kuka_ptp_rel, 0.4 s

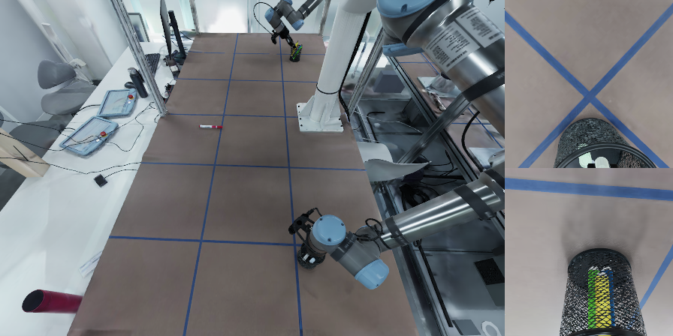R joints 48 -120 111 -99 145 11, 105 -713 106, -69 -5 -72, 7 -100 0, 13. L joints -56 -53 -87 -161 -133 2, 167 840 81, -8 -7 -99, -72 -69 10, 14. Camera 380 1054 923, 2 -58 -82, -100 -3 0

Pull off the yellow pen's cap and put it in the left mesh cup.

R: PTP_REL {A1 -0.03, A2 -0.12, A3 0.00, A4 0.30, A5 0.01, A6 0.10}
R: GRIP(28.5)
L: PTP_REL {A1 0.00, A2 0.07, A3 -0.08, A4 0.19, A5 0.00, A6 0.14}
L: GRIP(29.5)
